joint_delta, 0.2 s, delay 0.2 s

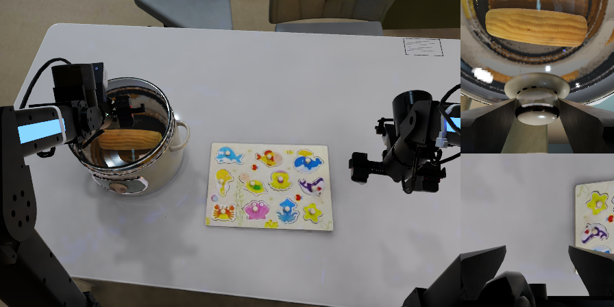R joints -5 103 52 -34 2 4, 287 -278 131, 2 0 -100, 18 98 0, 83. L joints 6 105 55 0 3 0, 440 287 205, 61 5 -79, -8 100 1, 43. Camera -1 0 850, 46 5 -89, -1 -100 -6

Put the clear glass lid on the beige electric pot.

R500500500500500500501 L499503500503504501481
